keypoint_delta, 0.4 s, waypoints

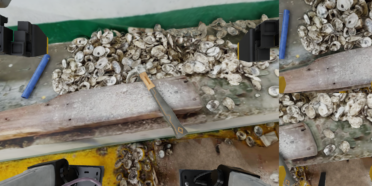R 271 242 214, 0 89 45, 100 0 0, 94. L -274 234 236, 1 88 48, 100 2 -5, 94. Camera 545, -2 90 44, 100 2 0

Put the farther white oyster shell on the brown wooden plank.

L507525527503502491503502499
